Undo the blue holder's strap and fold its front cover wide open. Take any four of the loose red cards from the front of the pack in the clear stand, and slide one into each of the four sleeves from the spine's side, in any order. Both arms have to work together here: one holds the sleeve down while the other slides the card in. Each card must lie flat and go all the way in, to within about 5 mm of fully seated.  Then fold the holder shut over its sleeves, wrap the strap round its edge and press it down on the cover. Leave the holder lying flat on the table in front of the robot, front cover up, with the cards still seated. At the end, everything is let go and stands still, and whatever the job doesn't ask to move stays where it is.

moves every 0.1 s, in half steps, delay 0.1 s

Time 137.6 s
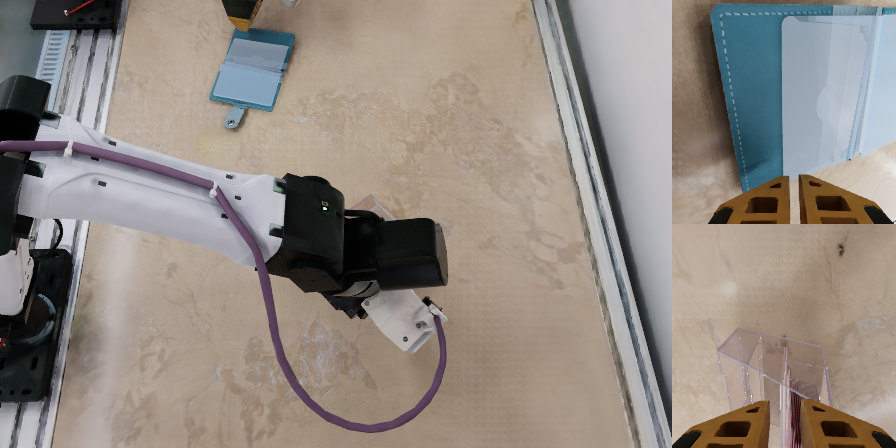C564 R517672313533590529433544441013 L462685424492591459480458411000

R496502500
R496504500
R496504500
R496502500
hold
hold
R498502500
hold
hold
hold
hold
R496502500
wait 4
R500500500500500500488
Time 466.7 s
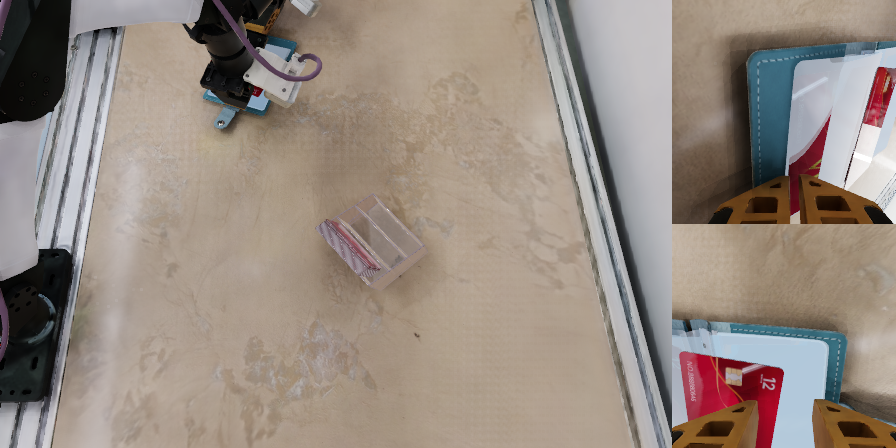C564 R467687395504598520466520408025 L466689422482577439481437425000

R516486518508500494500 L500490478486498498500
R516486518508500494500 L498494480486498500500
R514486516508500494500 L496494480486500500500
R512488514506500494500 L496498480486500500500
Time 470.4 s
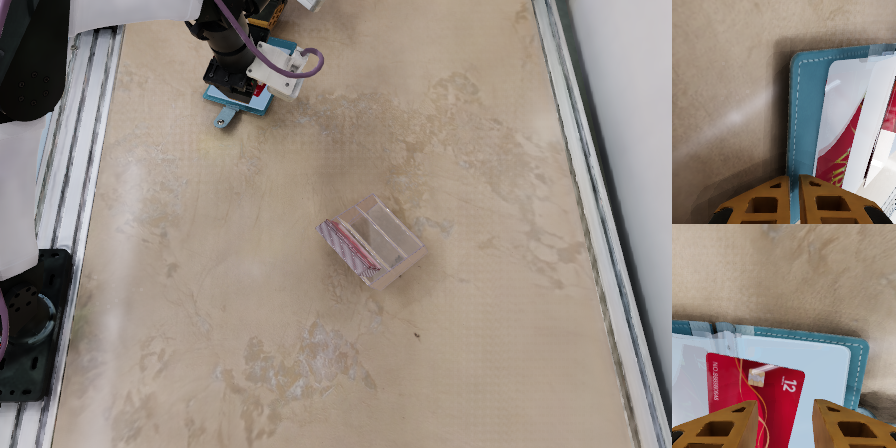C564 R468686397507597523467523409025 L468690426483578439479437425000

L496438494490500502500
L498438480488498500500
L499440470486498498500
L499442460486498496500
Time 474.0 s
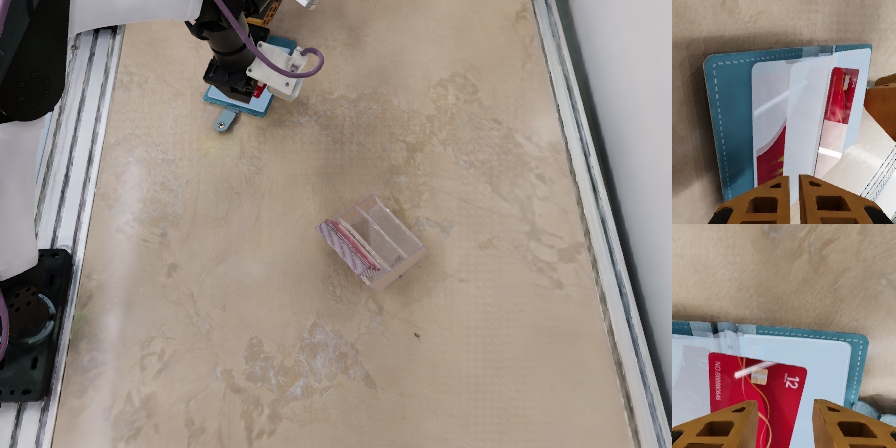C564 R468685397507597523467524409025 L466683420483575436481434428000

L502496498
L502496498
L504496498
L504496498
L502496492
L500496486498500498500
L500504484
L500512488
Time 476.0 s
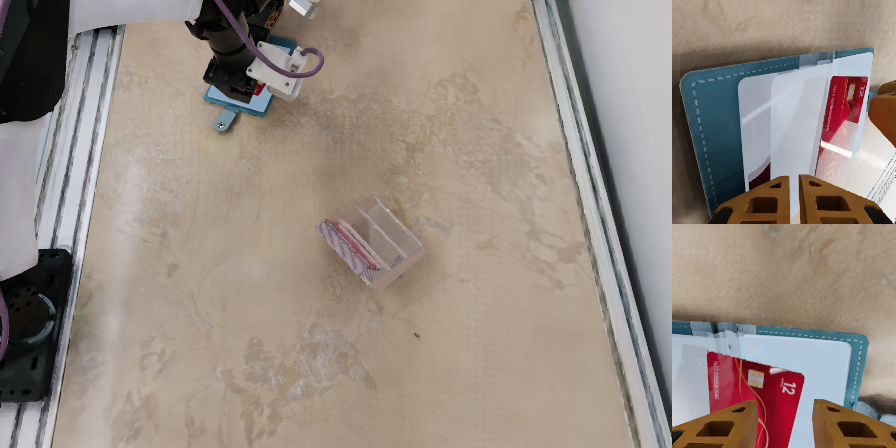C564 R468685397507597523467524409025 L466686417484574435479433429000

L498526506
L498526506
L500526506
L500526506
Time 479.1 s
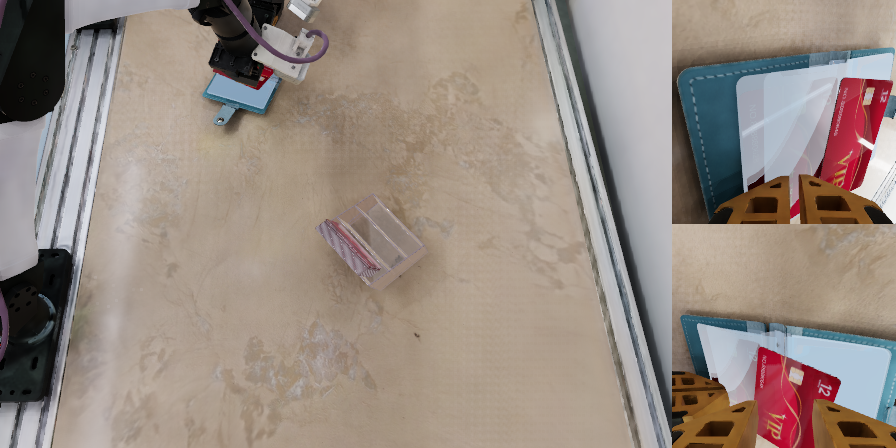C564 R472679402511595528468530410025 L466688417484574435479433429000

R482556502484502512500 L498516504
R482558500484502512500 L498512504
R484554496484504512500 L498512504
R484552498486504510500 L500512506
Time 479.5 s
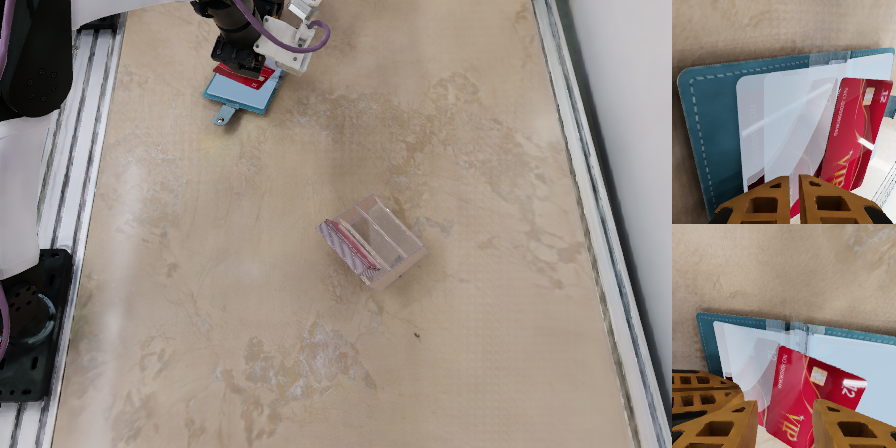C564 R472680405511595528469530410025 L466688417484574435479433429000

R484550500486504510500 L500512506
R482552498486504510500 L500512506
R482554494484504512500 L498512506
R482554488484504512500 L498512506
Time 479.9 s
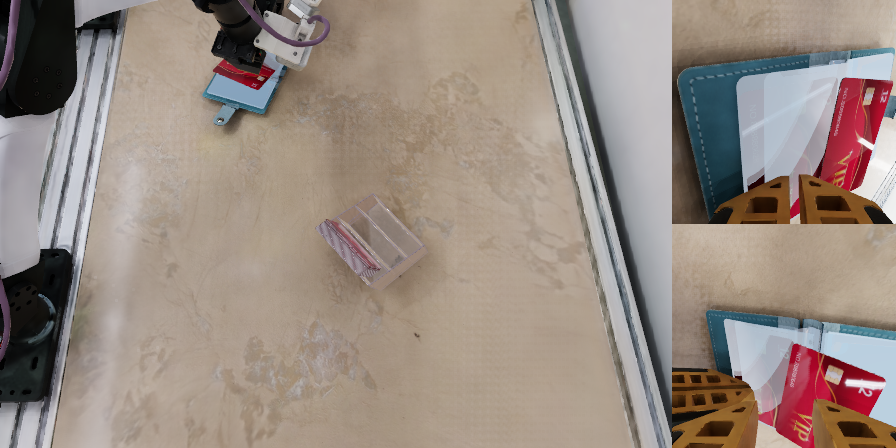C564 R472679407512595529469531410025 L466688417484574434479433429000

R486550488486502510500 L498512506
R484548488490502510500 L498512504
R484548488490502510500 L498512504
R484550488488502510500 L500512506
R484550486488502512500 L500512506
R484550486488502512500 L498512506
R484550486488502510500 L498512504
R484550486488502510500 L498512506
R484550486488502510500 L498512506
R484550486488502512500 L500512506
R484550486488502512500 L498512504
R484546488488502510500 L498512504
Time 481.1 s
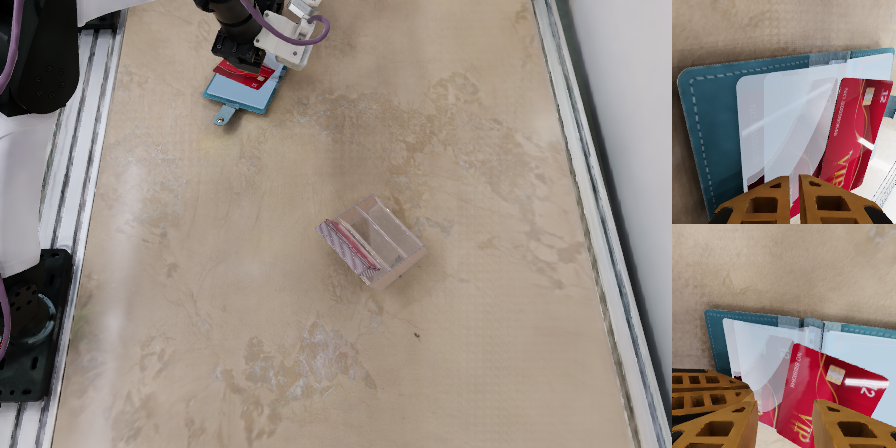C564 R472680407511595528469530410025 L466688417484574434479433429000

R486542490490502510500 L498512506
R486538490492502508500 L500512506
R486538490492502508500 L500512506
R486538490492502508500 L498512506
R484540488490502510500 L498512506
R484540488490502510500 L498512506
R486538488490502510500 L498512504
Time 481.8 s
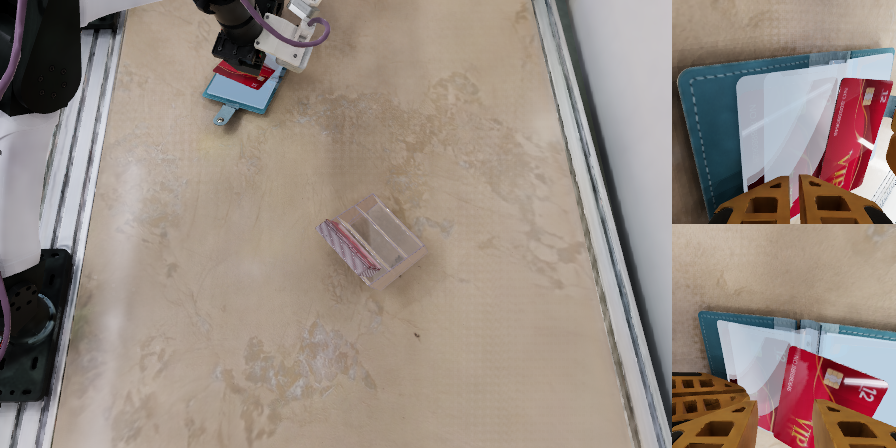C564 R472681407511596527468529410025 L466688417484574434479433429000

R486532490492502508500 L498512504
R486530492492500508500 L498512506
R488528492494500508500 L500512506
R488528492494500508500 L500512506
R486528492494500508500 L498512504
R488528492494500508500 L498512506
R488528492494500506500 L500512506
R486528492494500508500 L500512506
R490510490494500508500 L498512504
R492492490494500508500 L498512504
R488494478496498506500 L498512506
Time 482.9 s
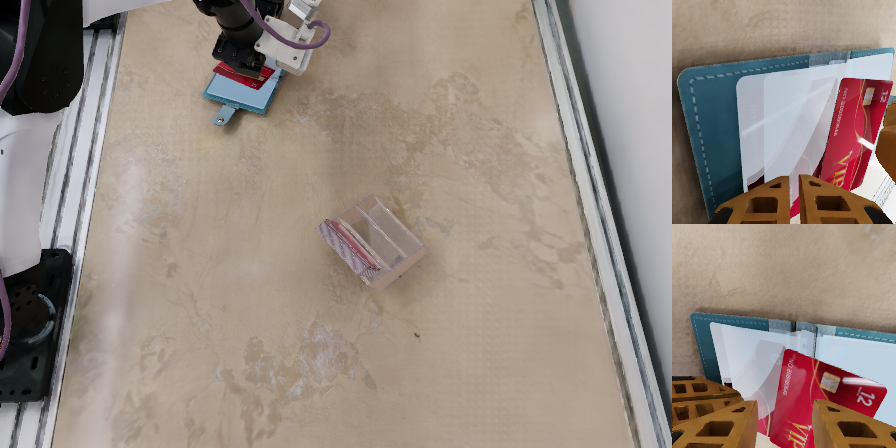C564 R471682407510596526468528409025 L466688417484574434479432429000

R487496468 L500512506
R485500454 L498512506
R485492452 L498512506
R495478468508498500500 L498512506
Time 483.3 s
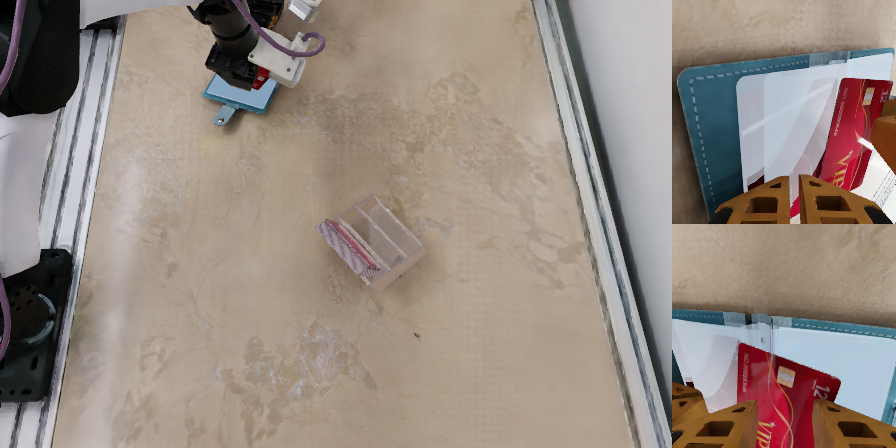C564 R468685401506598521467522408025 L466688417484574434480432429000

R502484480508498498500 L498512506
R504494492508498500500 L498512506
R502504498508496500500 L498512506
R502506500506498502500 L498512506
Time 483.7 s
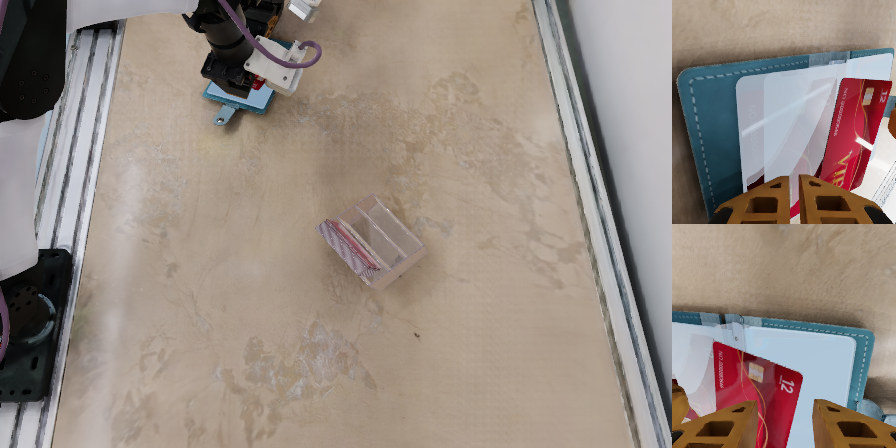C564 R468684398507597522467523408025 L466688417484574434480432429000

R500510500506498502500 L498512504
R502510502 L498512504
R500512500 L498512504
R500510498 L498512504
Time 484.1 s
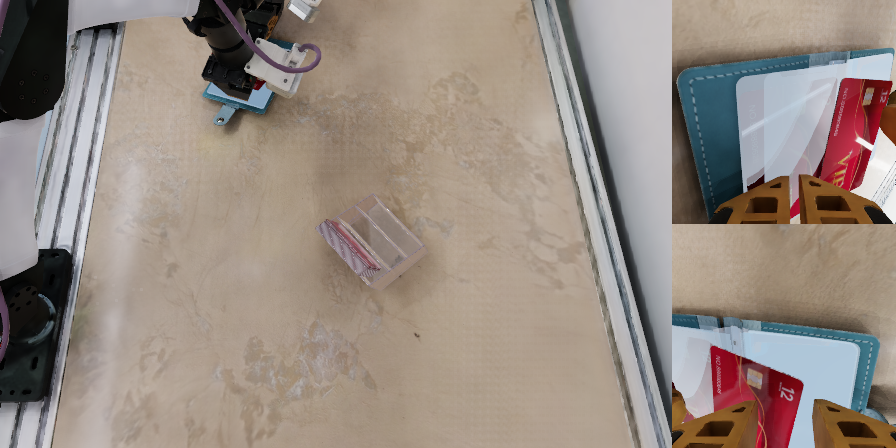C564 R468685398508597522467524409025 L466688417484574434480432429000

R498508498 L498512504
R500504496502498504500 L498512506
R500500494500500502500 L498512506
R500500494 L498512506
R500500494 L498512504
R500500494 L498512504
R500500494 L498512504
R500500494 L498512504
R500500494 L498512504
R500500494 L498512506
R500500494 L498512506
R500500494 L498512504
R500500496 L498512504
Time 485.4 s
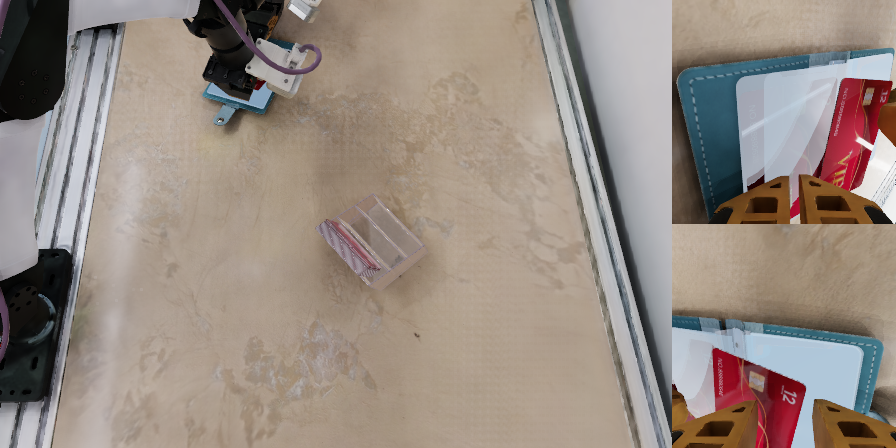C564 R468685398508597523467524409025 L466688417484574434480432429000

L498512504
R496500500 L498512506
R494498500 L498512506
R496498500 L498512504
R496500500 L498512504
R496498500 L498512504
R496498502 L498512506
R496498500 L498512504
R496498500 L498512504
R496498500 L498512504
R496498502 L498512506
R496498502 L500512506
R496498502 L498512504
R496498502 L498512504
R496498502 L498512504
R496500506 L498512506
R494504512502496502500 L498512506
R496504516 L498512504
R498504522 L498512504
R500504526502494500500 L498512504
R503502532504494498500 L498512506
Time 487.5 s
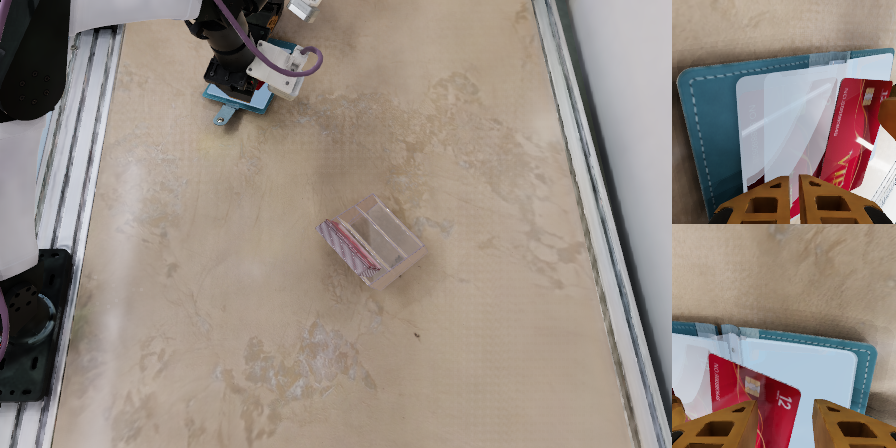C564 R469685398508597523467524409025 L466688417484574434480432429000

R503508534 L498512506
R501512534 L498512504
R497516536 L498512504
R495518536500494502500 L498512504
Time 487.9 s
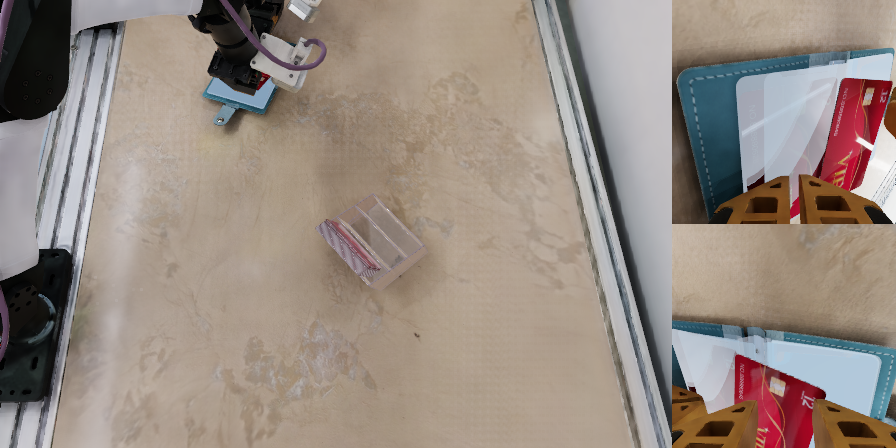C564 R471684401510596525467527409025 L466688417484574434480432429000

R491518530500494502500 L498512506
R490518522 L498512506
R490516518 L498512504
R490516518 L498512504
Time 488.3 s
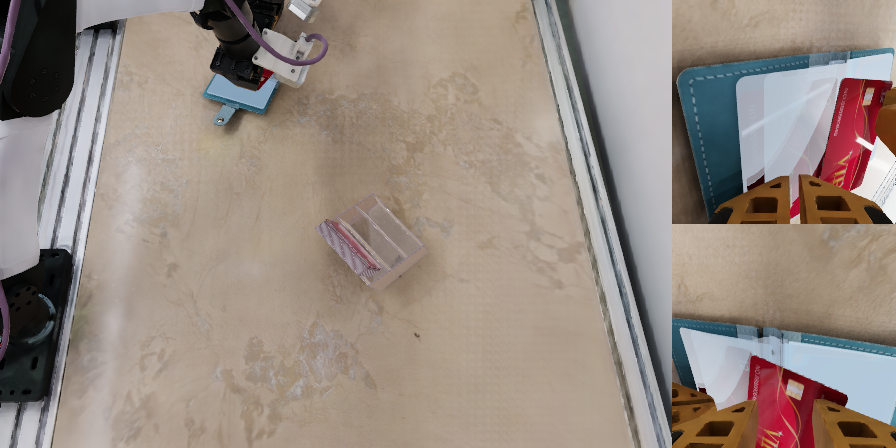C564 R471684402510596526468528409025 L466688417484574434480432429000

R492516518 L498512504
R492516518 L498512506
R492516518 L498512506
R492516518 L498512504
R492516518 L498512504
R490516514 L498512504
R492510506 L498512506
R492510500 L498512506
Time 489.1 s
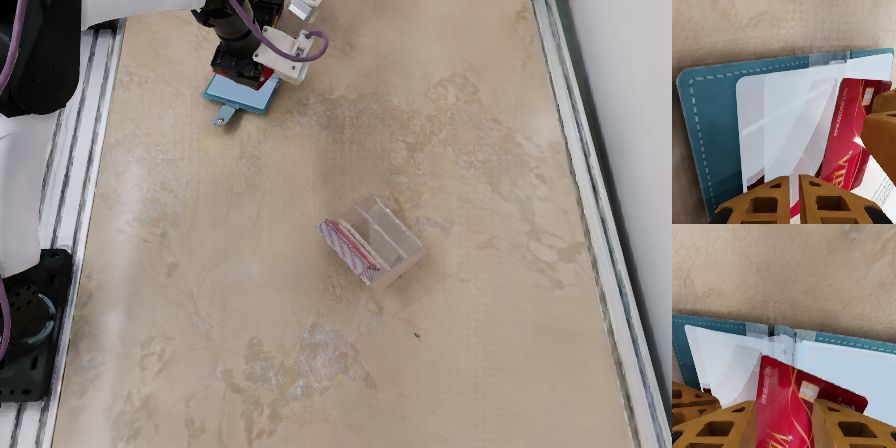C564 R471685405510596526469528409025 L466688417484574434480432429000

R494510500 L498512506
R494510500 L498512504
R494510500 L498512504
R494510500 L498512504
R494510500 L498512506
R496508500 L498512506
R496508498 L498512506
R496508498 L498512504
R496508496 L498512504
R496508496 L498512504
R496508496 L498512506
R496508496 L498512506
R496508496 L498512504
R496508496 L498512504
R498500496496502504500 L498512504
R500494494492506504500 L498512506
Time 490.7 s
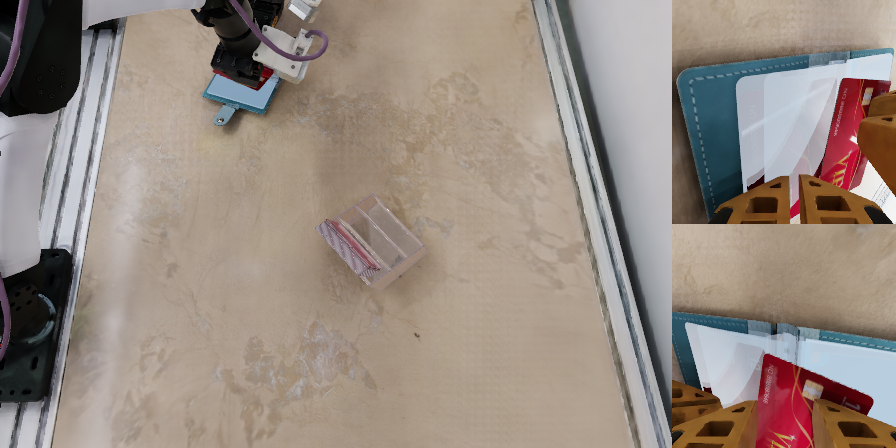C564 R470685405509596526470528409025 L466688417484574434480432429000

R502482490492508504500 L498512506
R504468484494510502500 L498512506
R500470474500506502500 L498512504
R499474468504504500500 L498512504
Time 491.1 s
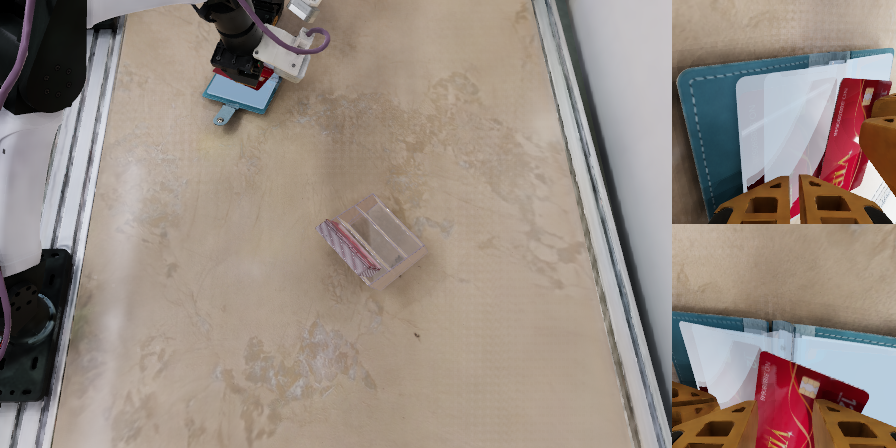C564 R470685404507597523469524408025 L466688417484574434480432429000

R499474460506504498500 L498512504
R493474454506504500500 L498512506
R499482460 L498512506
R509488472502504498500 L498512506
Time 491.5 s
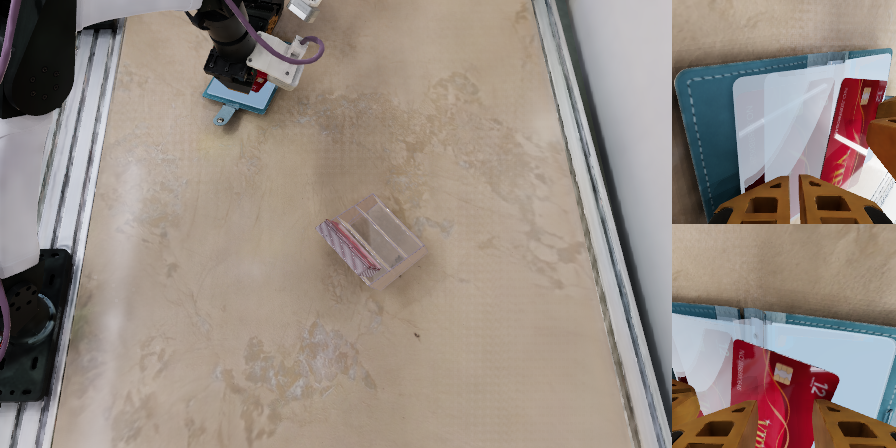C564 R467685401505597523469524408025 L466688417484573434480432430000

R512492480 L500512506
R512492480 L500512506
R512498482 L500512508
R512502484 L500512508
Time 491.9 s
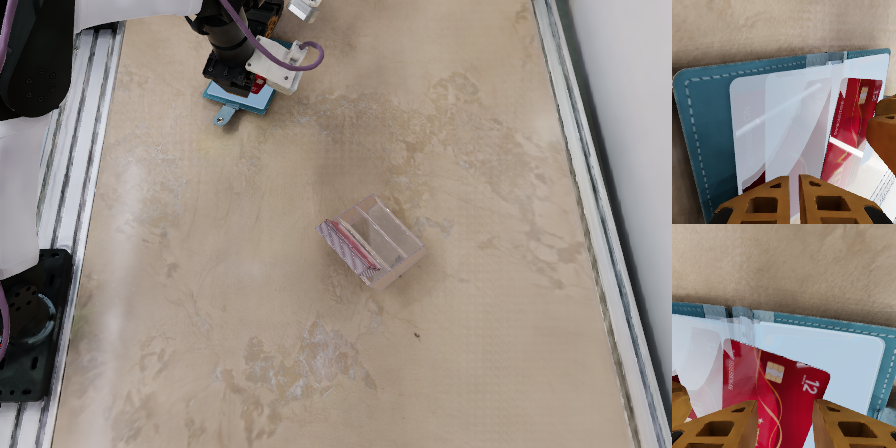C564 R467686400505597524469524408025 L466688417484573433480431430000

R512502484 L500512508506502500500
R512500486 L500510508506502500500
R512498486502504496500 L500510508506502500500
R514492486500506496500 L500510508506502500500
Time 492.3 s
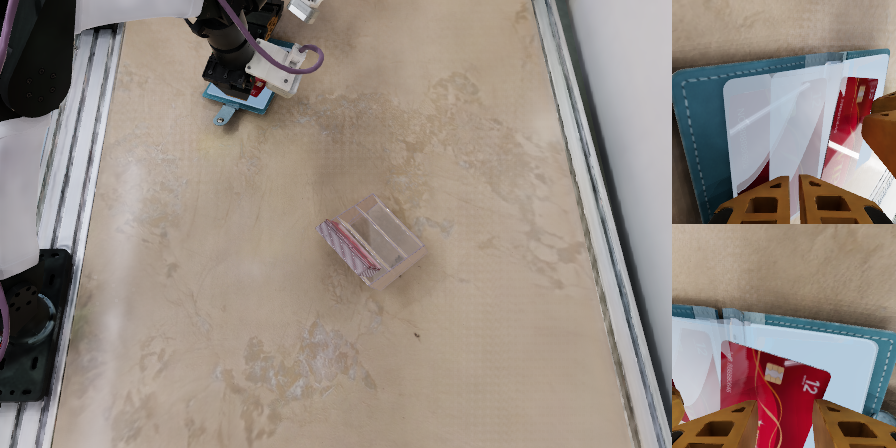C564 R467687400504597523469523408025 L466688417483572433480431430000

R514488484500506494500 L500510508506502500500
R514488484500506494500 L500510508506502500500
R514488486500506494500 L500510508508502500500
R514488486500506496500 L500512508508502500500
R514488486500506494500 L500512508508502500500
R514488488500506494500 L500510508506502500500
R516488488502506494500 L500510508506502500500
R516488488502506494500 L500510508506502500500
R514488488502506494500 L500510508506502500500
R514488486500506494500 L500510508506502500500
R514488486500506496500 L500512508508502500500
R514488486500506496500 L500512508508502500500
R514488488500506494500 L500510508508502500500
R516488488502506494500 L500510510506502500500
R516488488502506494500 L500510510506502500500
R514488488502506494500 L500510508506502500500
R514488486500506494500 L500510508506502500500
R514488486500506496500 L500510508506502500500
R514488486500506496500 L500510508506502500500
R514488488500506494500 L500512508508502500500
R516488488502506494500 L500512508508502500500
R516488488502506494500 L500510508508502500500
R514488488502506494500 L500510508506502500500
R514488486500506494500 L500510508506502500500
R514488486500506496500 L500510508506502500500
R514488486500506496500 L500510508506502500500
R510490490502504496519 L500510508506502500500
R506494496502504498519 L500510508506502500500
R500498492498502500511 L500512508508502500500
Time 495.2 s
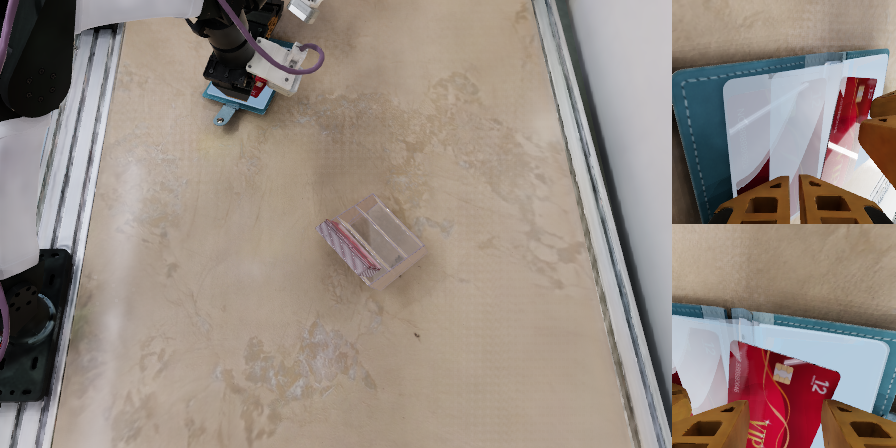C564 R467686401505597526469526408038 L466688417483572433480431430000

R496504486 L500512508508502500500
R496504486494502502500 L500510510508502500500
R496504486494502502500 L500510510506502500500
R496504486494502502500 L500510510506502500500
R496504484494502502500 L500510508506502500500
R496504484494502502500 L500510508506502500500
R496504486494502502500 L500510508506502500500
R496504486494502502500 L500512508508502500500
R496504486494502502500 L500512508508502500500
R496504486494502502500 L500510508508502500500
R496504486494502502500 L500510508506502500500
R496504486494502502500 L500510508506502500500
R496500488 L500510508506502500500
R498494488 L500510508506502500500
R500492486494502504500 L500510508506502500500
R504488488 L500512508508502500500
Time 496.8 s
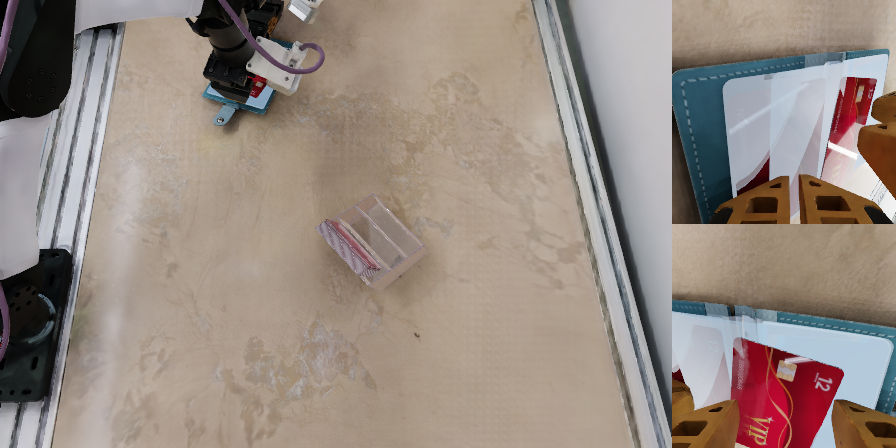C564 R466686400503597524469524408044 L466688417483572433480431430000

R514486492498504500500 L500510508508502500500
R520486492 L500508508506502500500
R522486496502504498500 L500508508
R522486500504504496500 L500508508
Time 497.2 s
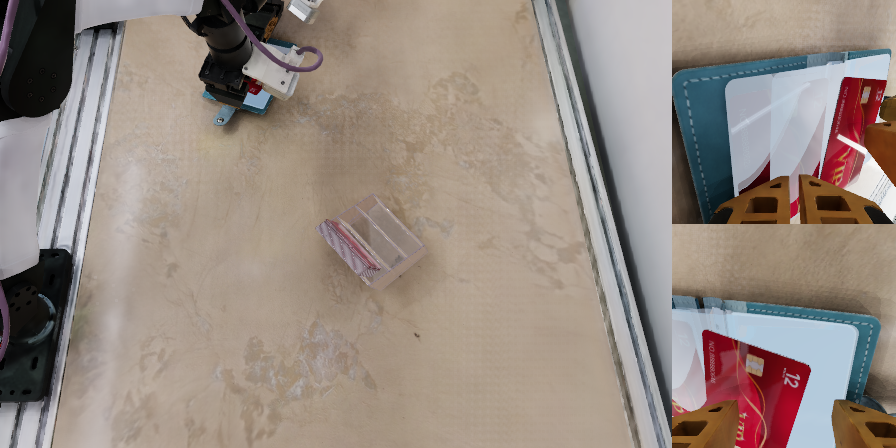C564 R465687398500598520468519407044 L466688417483572433480431430000

R522486504506504494500 L500508508
R524486508506504494500 L500508508
R526486510508504492500 L500508508
R526484510508504492500 L500508506
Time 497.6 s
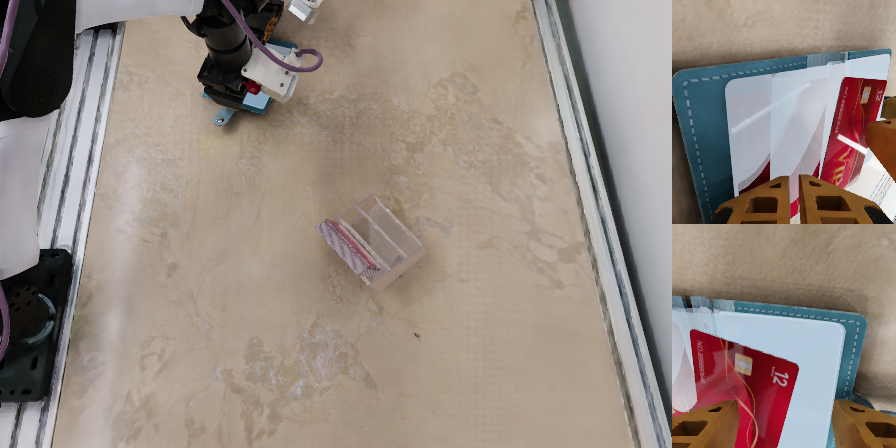C564 R464687397499598519468517407044 L466688417483572433480431430000

R528484513510504492500 L500508506506502500500
R528484513510504492500 L500508506
R528484513508504492500 L500508508
R528482513508504492500 L500508508
R528482513510504492500 L500508508
R528482513510504492500 L500508508
R528482513510504492500 L500508508
R528482513510504492500 L500508506
R528482513510504492500 L500508506
R528482513510504492500 L500508508
R526482512510504492500 L500508508
R524482512508502492500 L500508508
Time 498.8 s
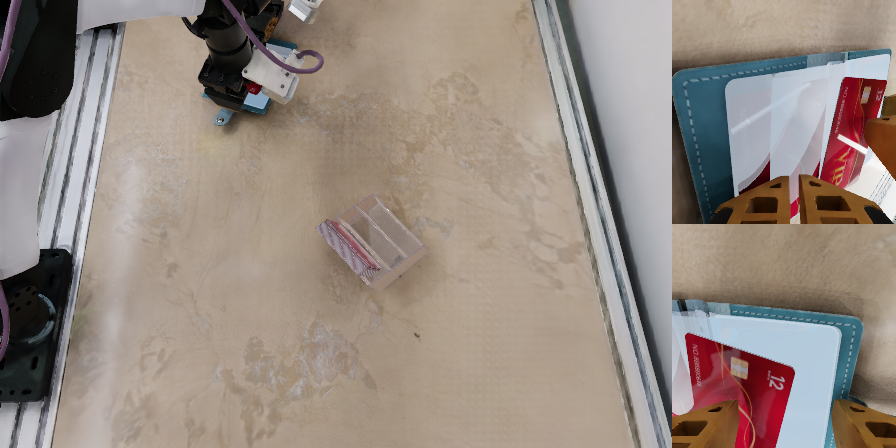C564 R465687396499598518467517407044 L466688417483572433480431430000

R518484514508502492500 L500508506
R512484518508500492500 L500508506
R512484518508500492500 L500508508
R510484516506500494500 L500508508
R510484516506500494500 L500508508
R510484516506500494500 L500508506
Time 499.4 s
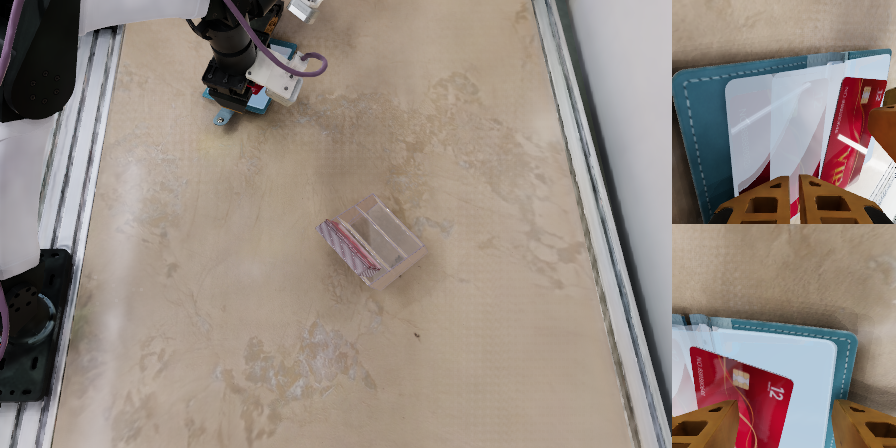C564 R466687396500598519466518408044 L466688417483572433480431430000

R510486514506500494500 L500508508
R508488514506500494500 L500508508
R508488514506500494500 L500508508
R512490520508500492500 L500508506
R514490524512500490500 L500508506
R517490530514500488500 L500508508
R519490532516500486500 L500508508
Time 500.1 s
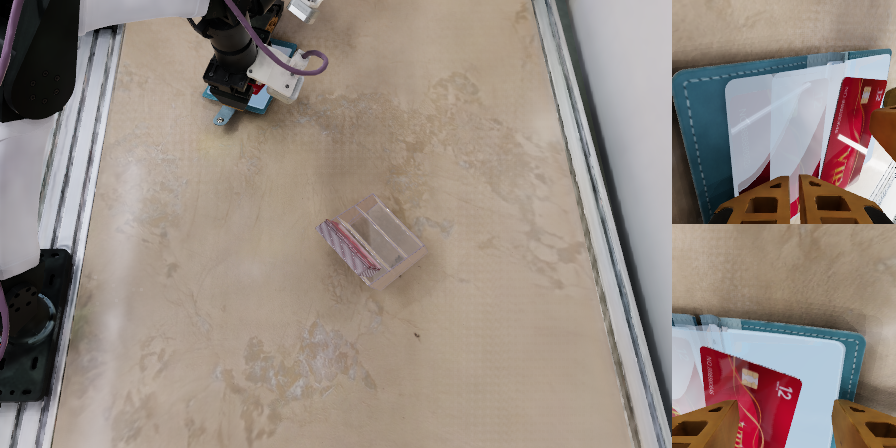C564 R467686397501598521467520408044 L466688417483572433480431430000

R519490532516500488500 L500508508
R517492530514498488500 L500508506
R513492530514498488500 L500508508
R511494530514498488500 L500508508
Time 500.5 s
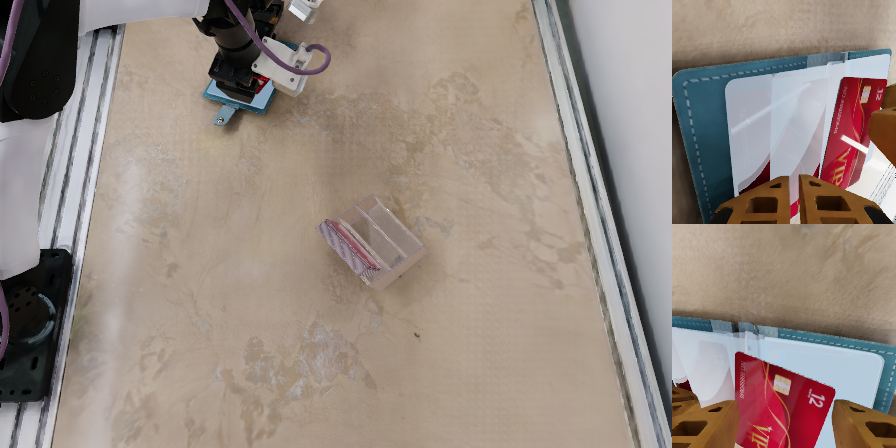C564 R469685400505597526467526409044 L466688417483572433480431430000

R508494526512498490500 L500508508
R506496526510498490500 L500508506
R504496524510498490500 L500508506
R503496528512498490500 L500508508
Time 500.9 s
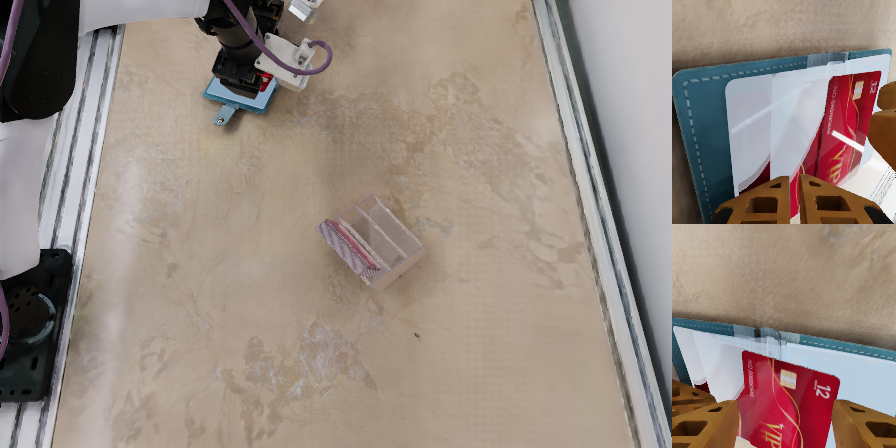C564 R471685402507595529468530410044 L466688417483572433480431430000

R503496530512498490500 L500508508
R500496524510498492500 L500508508
R496498520508498494500 L500508506
R494500516506498494500 L500508508
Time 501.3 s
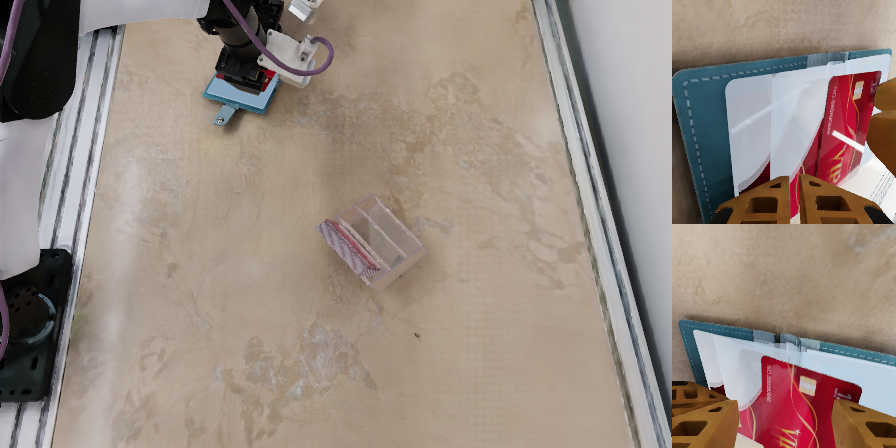C564 R472684405509594532469534411044 L466688417483572433480431430000

R492500514504498496500 L500508508
R492500514504498496500 L500508508
R492498514504498496500 L500508506
R492498514504496496500 L500508506
R492498514504496496500 L500508508
R492498514504498496500 L500508508
R492498514504498496500 L500508508
R492498514504498496500 L500508508
R492498514504498496500 L500508508
R492498514504498496500 L500508506
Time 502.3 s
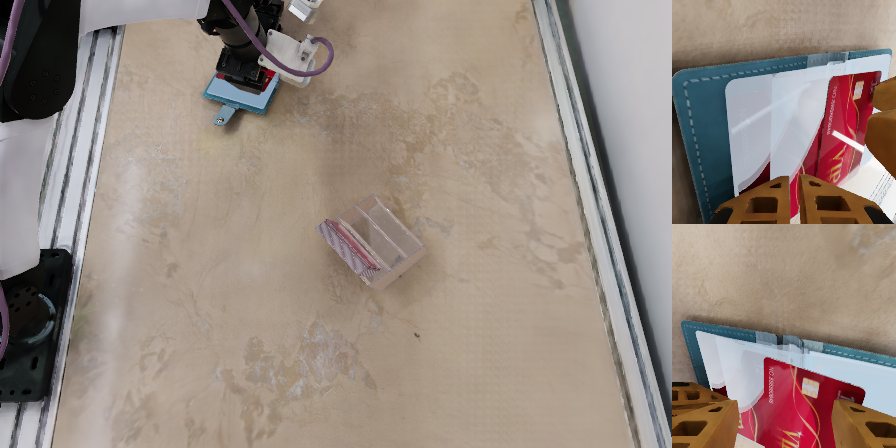C564 R472684405510594533469534411044 L466688417483572433480431430000

R494500510 L500508506506502500500
R496498506 L500508508
R502496502 L500508508
R502496500 L500508508
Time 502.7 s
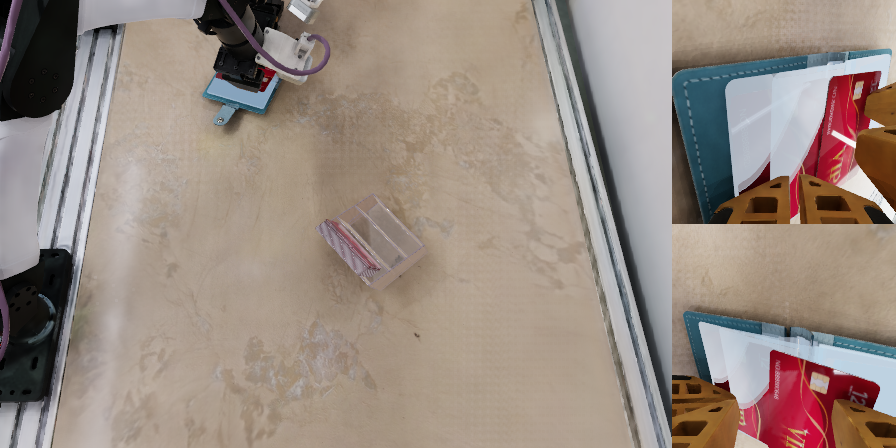C564 R471685406510594534471535411044 L466688417483572433480431430000

R502496500 L500508506
R500496500 L500508508
R500496500 L500508508
R502496500 L500508508
R502496500 L500508506
R502496500 L500508506
R500496500 L500508508
R500496500 L500508508
R500498498 L500506508
R498502498 L500506508
R498504500502500498494 L500504508
R500504502502500498494 L500502506
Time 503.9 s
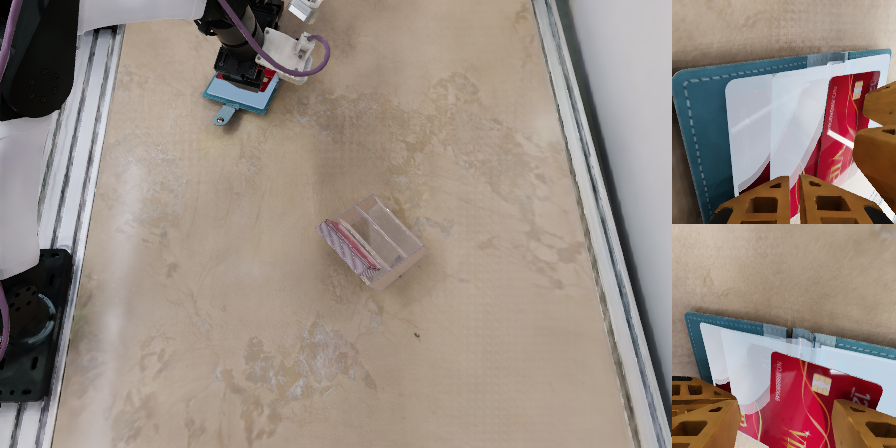C564 R471685406510593535471536411043 L466688417483572433480431430000

R500504504502500496490 L500502506506502500500
R500504506502500496493 L500502508
R498504506502500496490 L500502508
R498504506504500496494 L500502508
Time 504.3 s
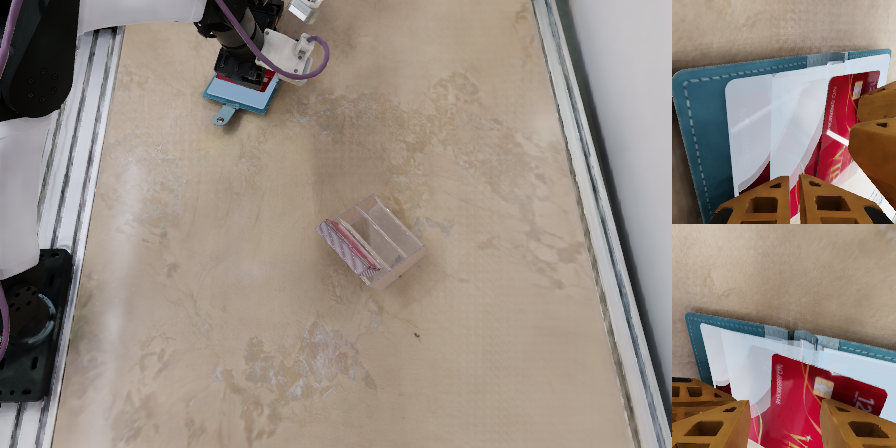C564 R471686407511593536471537412031 L466688417483572433480431430000

R498504506504500496492 L500502508506502500500
R500504506504500496495 L500502506
R500502506 L500502506506502500500
R500502508 L500502506
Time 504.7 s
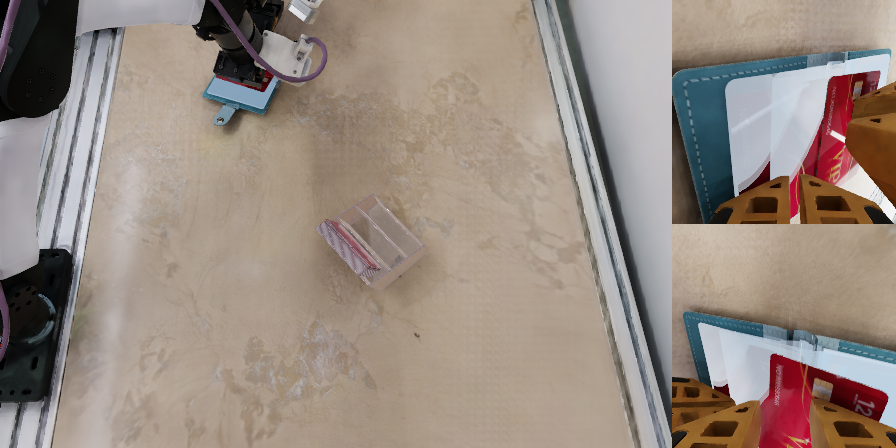C564 R471686407512592536472538412022 L466688417483572433480431430000

R500502508 L500502508
R500502508 L500502508
R498502504 L500502508
L500502508
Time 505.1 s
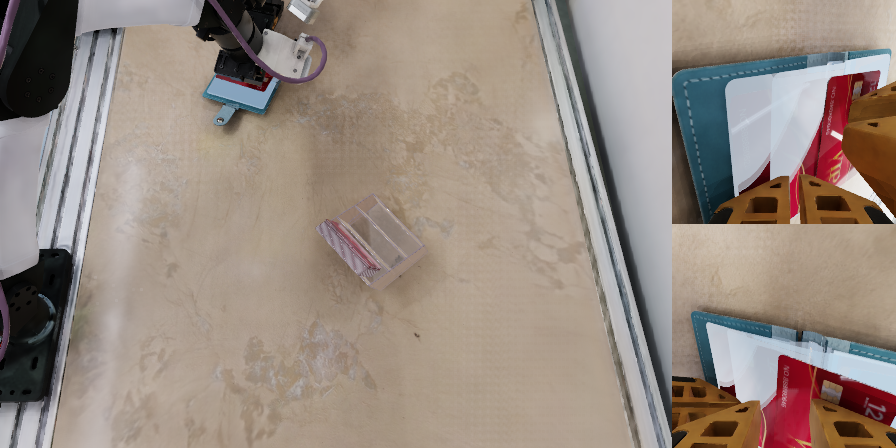C564 R472686408513592538473540413022 L466688417483572433480431430000

L500502508
L500502508
L500502506
L500502506506502500500
